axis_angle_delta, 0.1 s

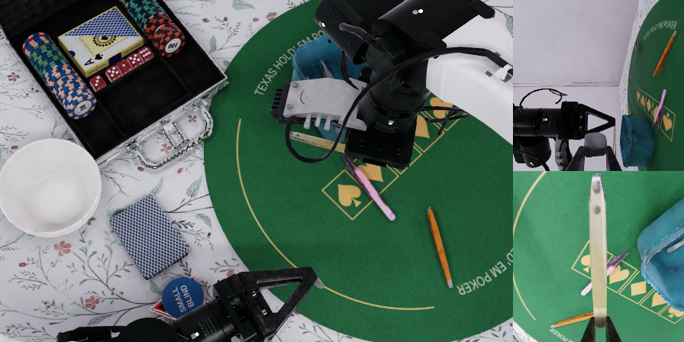R 310 -162 114, -3 1 -100, 97 -23 -3, 8. L 155 -81 137, 50 -87 0, 0 0 -100, 17. Camera -16 6 879, 36 -5 -93, -1 -100 5

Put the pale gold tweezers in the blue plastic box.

right position: 2.4 0.3 -0.3; rotation: -0.03 -0.07 -1.00 14.9; gripper: 0.5
left rotation: 0.24 0.88 -0.42 0.1; gripper: 1.5
